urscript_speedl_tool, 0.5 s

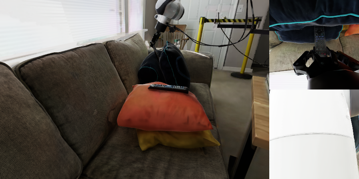R 135 200 1255, -37 92 14, -32 2 -95, 50. Camera 571, 0 41 91, 100 0 0

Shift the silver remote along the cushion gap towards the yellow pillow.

speedl(in_tool([0.001, 0.001, 0.002, 0.00, 0.00, 0.00]), a=5)
rq_move(230)
